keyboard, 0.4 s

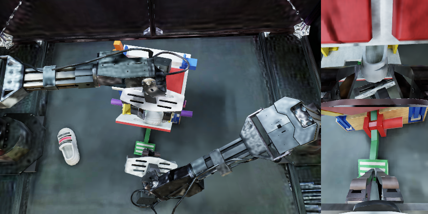R -55 814 184, -24 77 59, 94 34 -7, 0. L -28 656 246, 3 100 -4, 98 -3 -21, 45. Camera 837, -1 92 39, 100 1 0

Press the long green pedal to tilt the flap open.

R> f1 L> d5 f8 w4 q1 j1 x45
